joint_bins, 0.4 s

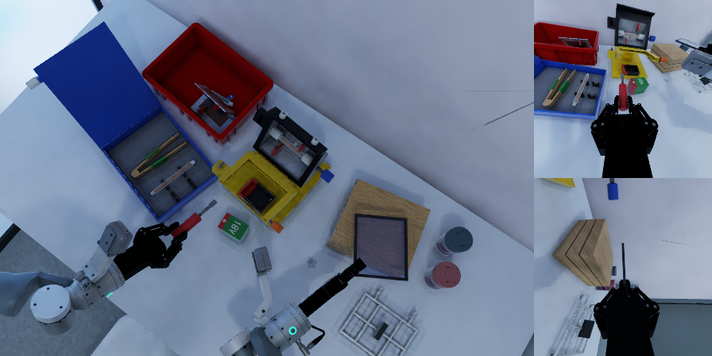R joints 63 42 -99 -102 38 68 -65, 568 -216 133, 96 -27 -7, 6 -2 100, 6. L joints -33 56 81 -126 -61 -9 56, 420 104 76, 90 -23 -37, -18 -97 15, 20. Camera 383 -143 1030, 23 17 -96, 60 -80 0

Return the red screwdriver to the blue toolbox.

127 130 123 123 122 123 125 0 127 143 104 110 67 106 111 0
